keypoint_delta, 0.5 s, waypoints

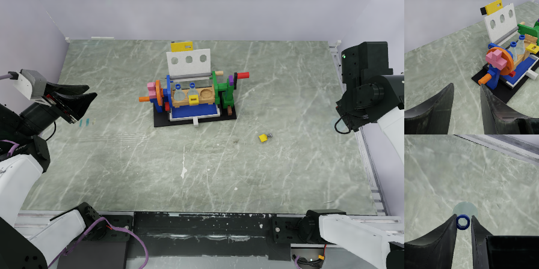R 384 502 265, 65 70 31, 35 8 -93, 17. L -300 489 333, 62 0 78, 78 0 -62, 32. Camera 720, 0 92 39, 100 0 0

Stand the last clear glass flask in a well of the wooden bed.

R370418579434498552439496596 L500500500497500503504500497
